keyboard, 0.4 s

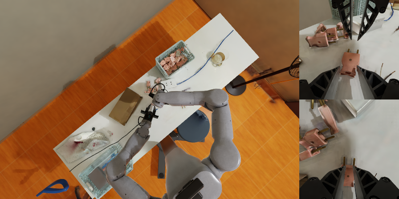R 70 1078 68, -1 100 5, 88 4 -48, 11. L 39 1113 15, 28 50 82, 95 0 -32, 28. Camera 1129, 1 100 6, 100 -1 0

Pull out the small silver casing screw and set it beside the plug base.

R> a10 f7 s16 k2 e2 x1 L> x7
